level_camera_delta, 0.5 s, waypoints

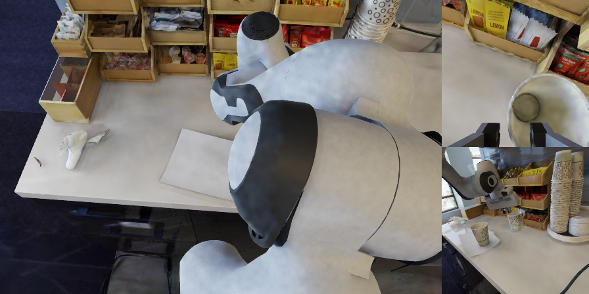R 88 677 566, 6 96 28, 96 -14 26, 25. Camera 804, 0 87 49, 100 0 0

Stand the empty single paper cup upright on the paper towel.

R498526511500500502501
